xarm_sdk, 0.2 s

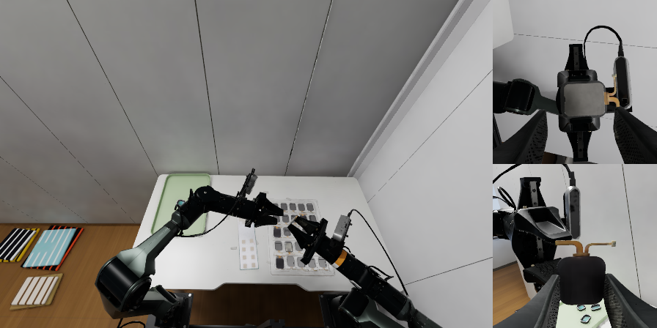R 180 -99 407, 60 78 15, 80 -57 -20, 33. L 198 -46 416, -12 -97 -22, 7 -23 97, 48. Camera -78 52 977, 65 0 -76, 1 -100 1
right.set_servo_cartesian([180.2, -99.0, 406.6, -53.3, -75.2, -73.2])
right.set_gripper_position(285)
left.set_servo_cartesian([197.9, -45.7, 416.4, 103.0, 5.5, -5.6])
left.set_gripper_position(406)

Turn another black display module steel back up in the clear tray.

right.set_servo_cartesian([181.7, -99.5, 405.5, -55.1, -75.5, -71.7])
right.set_gripper_position(192)
left.set_servo_cartesian([198.0, -45.6, 416.5, 103.0, 5.6, -5.5])
left.set_gripper_position(396)
